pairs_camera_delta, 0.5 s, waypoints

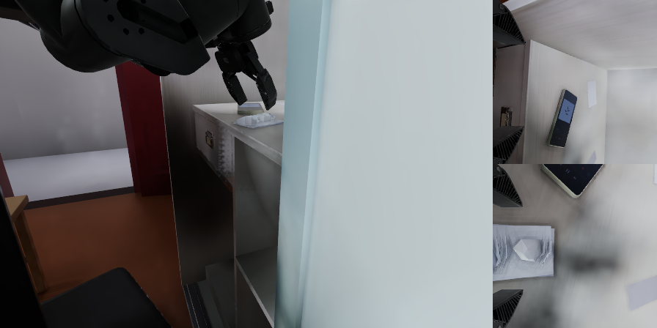R 32 -134 645, 38 72 58, 62 27 -74, 97. L -259 -282 791, 80 28 53, 45 30 -84, 96. Camera 483, 0 -94 -34

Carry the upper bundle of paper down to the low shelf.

R: position x=+6 y=+38 z=+18 rotation rx=-0.3 ry=-0.6 rz=+0.0 grip=-1 | L: rotation rx=+0.0 ry=+0.0 rz=-0.1 grip=-1
